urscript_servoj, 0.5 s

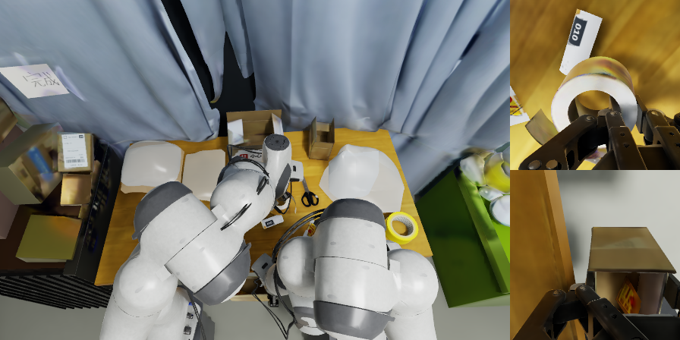R joints 99 19 -21 -174 -4 199 -7, 82 -22 -24, 10 9 -99, -100 1 -10, 67. L joints 78 -22 -123 -134 -35 143 30, 379 -37 96, 0 -2 -100, 75 67 -1, 18. Camera -120 28 1127, 51 0 -86, 1 -100 0
servoj([1.7202, 0.3401, -0.3582, -3.0334, -0.0745, 3.4682, -0.1255]) # right
rq_move(61) # right
servoj([1.3692, -0.3867, -2.1393, -2.3470, -0.6100, 2.4970, 0.5185]) # left
rq_move(201) # left

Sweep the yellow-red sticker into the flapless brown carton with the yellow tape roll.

servoj([1.7069, 0.3374, -0.3404, -3.0334, -0.0585, 3.4668, -0.1339]) # right
rq_move(62) # right
servoj([1.3741, -0.4972, -2.2153, -2.2181, -0.6492, 2.4336, 0.2897]) # left
rq_move(254) # left
